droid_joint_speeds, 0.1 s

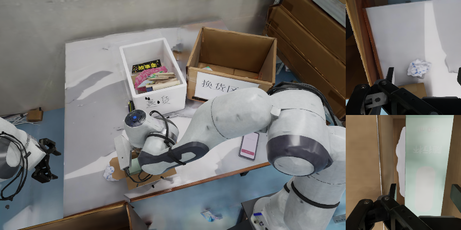R joints 40 18 14 -122 -6 138 143, 340 76 120, -2 -1 -100, 100 7 -2, 76. L joints -21 -32 30 -155 7 125 97, 359 409 234, -2 -16 -99, 99 -12 0, 88. Camera -38 62 1032, 53 -15 -84, -27 -96 0

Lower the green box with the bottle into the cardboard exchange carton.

[-0.02, 0.01, 0.01, 0.00, 0.00, 0.01, -0.04, 0.00, 0.00, 0.00, 0.00, 0.00, 0.00, 0.00, 0.00, 0.00]
